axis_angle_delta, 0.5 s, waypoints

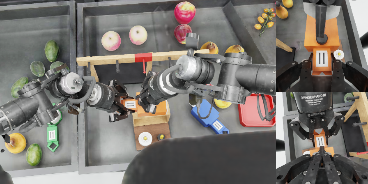R 348 38 284, 5 45 -89, 99 -10 0, 0. L 346 69 213, 2 -62 -79, -100 -4 0, 39. Camera 101 48 1053, 33 0 -94, -1 -100 0

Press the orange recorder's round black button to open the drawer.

right position: 0.0 -0.1 -2.9; rotation: -0.13 -0.08 0.99 0.4
left position: 0.0 0.0 0.0; gripper: 0.0
